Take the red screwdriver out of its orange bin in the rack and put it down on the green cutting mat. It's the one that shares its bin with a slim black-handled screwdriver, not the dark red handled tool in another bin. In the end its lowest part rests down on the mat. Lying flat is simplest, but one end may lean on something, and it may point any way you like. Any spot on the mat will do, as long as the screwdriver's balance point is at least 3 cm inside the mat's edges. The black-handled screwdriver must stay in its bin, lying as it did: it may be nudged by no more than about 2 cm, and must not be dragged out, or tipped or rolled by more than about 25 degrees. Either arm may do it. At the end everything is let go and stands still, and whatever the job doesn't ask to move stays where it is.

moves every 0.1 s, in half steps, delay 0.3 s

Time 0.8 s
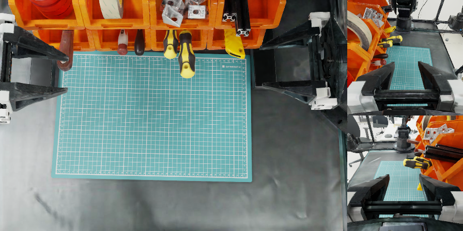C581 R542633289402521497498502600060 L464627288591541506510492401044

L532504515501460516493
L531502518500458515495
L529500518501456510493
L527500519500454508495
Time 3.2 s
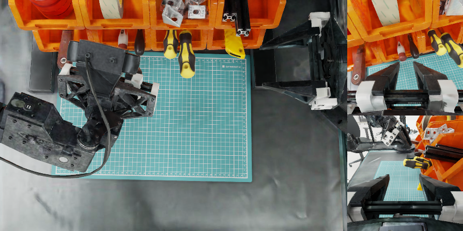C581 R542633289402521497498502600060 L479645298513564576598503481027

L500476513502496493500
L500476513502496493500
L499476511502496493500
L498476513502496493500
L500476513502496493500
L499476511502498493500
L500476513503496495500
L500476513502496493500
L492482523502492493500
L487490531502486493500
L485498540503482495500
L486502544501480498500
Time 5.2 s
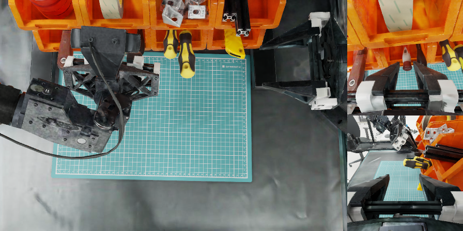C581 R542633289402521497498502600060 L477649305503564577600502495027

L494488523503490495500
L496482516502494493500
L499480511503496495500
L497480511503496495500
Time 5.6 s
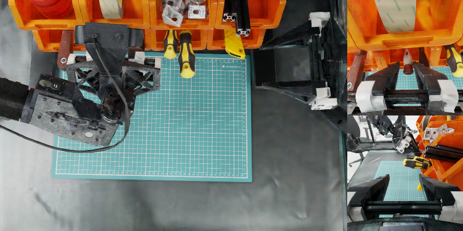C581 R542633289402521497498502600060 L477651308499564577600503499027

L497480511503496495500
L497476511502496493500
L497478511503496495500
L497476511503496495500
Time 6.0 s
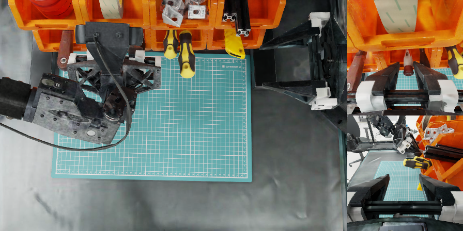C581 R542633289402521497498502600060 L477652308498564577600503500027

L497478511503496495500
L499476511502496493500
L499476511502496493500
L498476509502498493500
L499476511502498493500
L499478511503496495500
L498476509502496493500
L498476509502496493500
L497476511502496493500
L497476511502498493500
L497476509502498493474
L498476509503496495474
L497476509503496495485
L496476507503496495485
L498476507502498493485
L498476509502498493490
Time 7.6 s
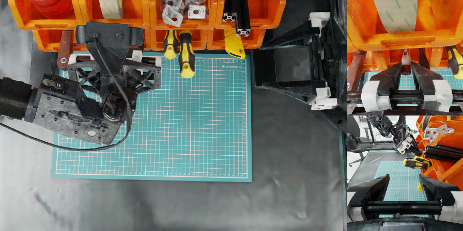C581 R542633289402521497498502600060 L477652308498564577600503500017

L500464492502498493490
L499454475502498493490
L499446450502498493490
L501444427502500493490
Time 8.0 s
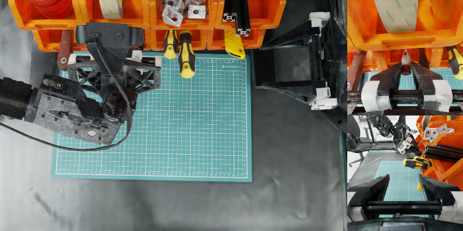C581 R542633289402521497498502600060 L477652308498564577600503500017

L502444410
L501444401500498494490
L500446398500498494490
L498448398500498494490
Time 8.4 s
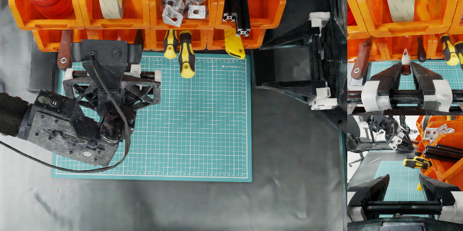C581 R542633289402521497498502600060 L477647298498563577600503500017

L497450401501496496490
L498448403500496494490
L496454420500496494490
L497456436500498494490
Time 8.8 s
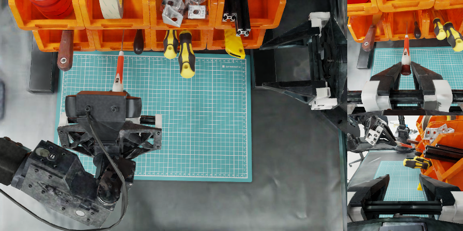C581 R542633289402521497498502600060 L477642279498563578600503500017

L496464466500496494490
L497470490500496494490
L497472505500496492490
L498472507500498492490
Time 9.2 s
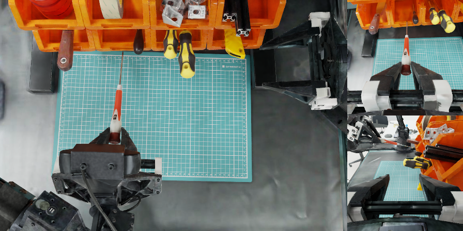C581 R542633289402521497498502600060 L477639264498563578600503500017

L497472509500498494490
L497472509500498494490
L497474509500498494490
L496472507500496494490
L496472507500498492490
L497472509500498494490
L497474509500498494490
L497472509500498494490
L497472509500498494490
L490502503502502493490
L484528496504508493490
L481534493504510493490
L474534491504514493490
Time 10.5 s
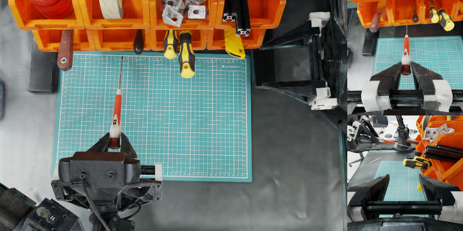C581 R542633289402521497498502600060 L477640263498562578600503500017

L470538497506516492490
L468542497508518491490
L477518501505514490490
L478520504505516490490
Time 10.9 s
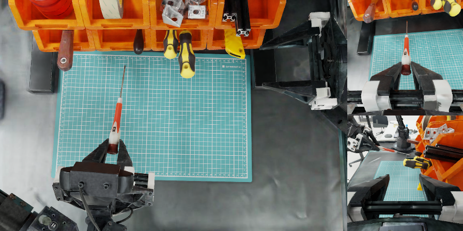C581 R542633289402521497498502600060 L475651261504559580600503493017

L475528508505518490490
L471540507508520491490
L480520502506516492490
L481524506506516492490
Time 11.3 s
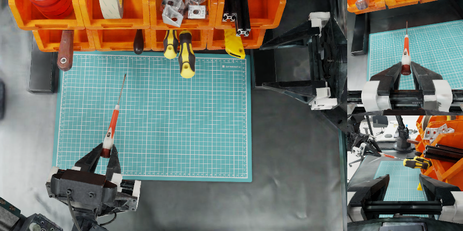C581 R542633289402521497498502600060 L470662261513556582599502483017

L478536511508518491490
L474550512508522493490
L481532508506516494490
L487530506506512494490
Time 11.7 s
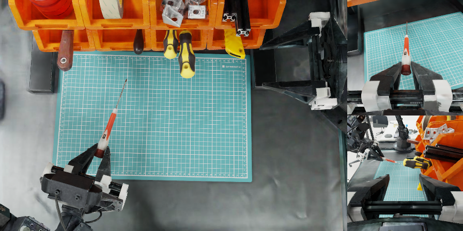C581 R542633289402521497498502600060 L466671261523552582596501473017

L492530509506508494490
L492532509505508496490
L494524506505508496490
L495512506503506497490
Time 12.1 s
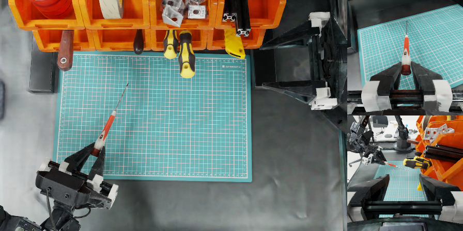C581 R542633289402521497498502600060 L463681262531549582593501464017

L497508505503504497490
L499504504
L501502504
L501500504
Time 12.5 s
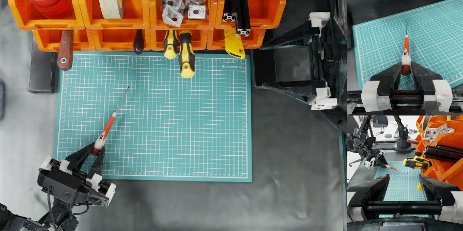C581 R542633289402521497498502600060 L461687263534547581592502461017

L501502504
L501502504
L501498504
L503490503
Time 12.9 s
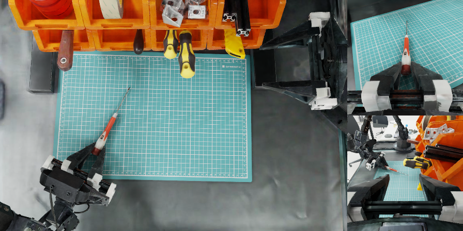C581 R542633289402521497498502600060 L461691263534547581592502460017

L503488503
L503486503499500496521
L501488504499500496521
L501488504499500496517
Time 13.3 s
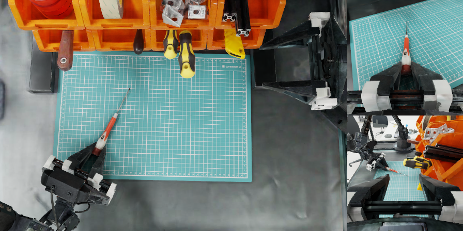C581 R542633289402521497498502600060 L461692263535547581592502460017

L503488503
L503488503
L503488503
L504488501
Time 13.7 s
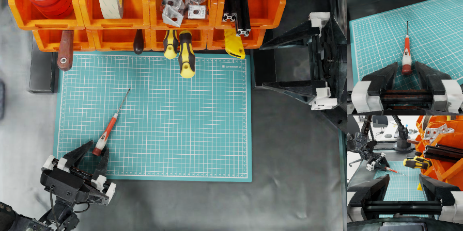C581 R542633289402521497498502600060 L461692263535546582592502460035

L504486501
L504488501
L504488501
L505488503
L504486501
L504488501
L504486501
L505486503
L503488503
L504486501
L504486501
L503488503
L505486503
L500466494
L497446484
L492422473
L491402465498500494500
L491396463498498492500
L491396463498498492500
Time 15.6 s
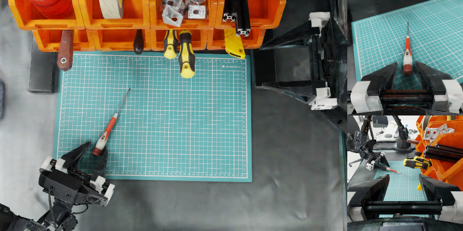C581 R542633289402521497498502600060 L460690262534547582592503460036

L496422478498498492500
L499448490496500495500
L502466499496500495500
L504472499496500495500
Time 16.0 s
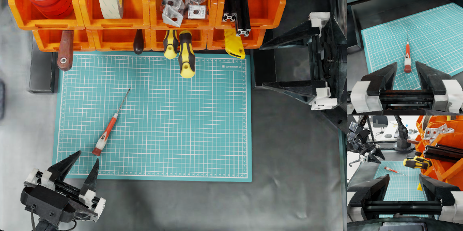C581 R542633289402521497498502600060 L458677256534546582592503460036

L504472501496498495500
L504474501498498494500
L504472501498500494500
L504472501498500494500
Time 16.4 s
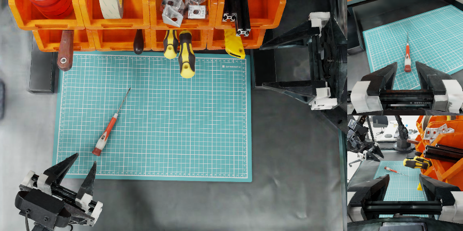C581 R542633289402521497498502600060 L457676255535546582591503460036

L504474501498500494500
L504474501498500494500
L505472503498500494500
L504474501498500494500
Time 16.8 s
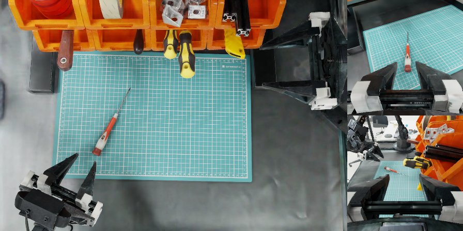C581 R542633289402521497498502600060 L457675255534546582592503460036

L505474503498498494500
L504474501498500494500
L504474501496500495500
L504474501498500494500
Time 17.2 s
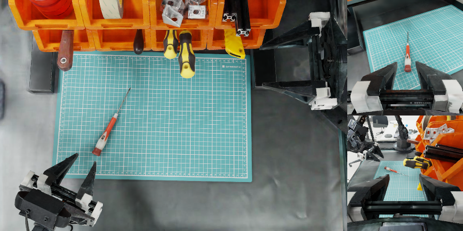C581 R542633289402521497498502600060 L457675255534546582592503460036

L505474503498500494500
L505474503498498494500
L505474503498498494500
L504474501498500494500
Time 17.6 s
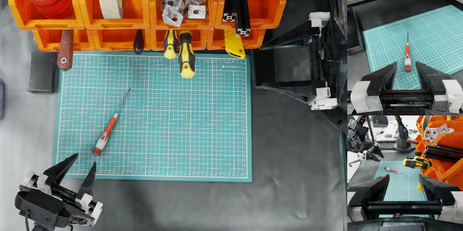C581 R542633289402521497498502600060 L457675255534546582592503460036

L504472501498500494500
L504474501498500494500
L505474503498500494500
L505474503498500494500
done
